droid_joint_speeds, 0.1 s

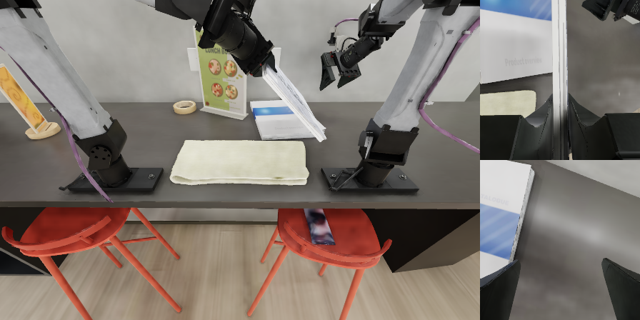R joints -11 93 67 -26 -22 -25, 403 -346 120, 63 27 -73, 38 -92 -1, 87. L joints -77 82 64 -15 -38 -75, 171 -71 228, 75 -51 -43, -5 -69 72, 12. Camera -328 2 343, 77 1 -64, 1 -100 0

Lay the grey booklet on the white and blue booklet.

[0.00, 0.00, 0.01, -0.02, -0.01, -0.01, 0.00, 0.24, 0.41, 0.16, 0.47, 0.12, 0.02, 1.00]
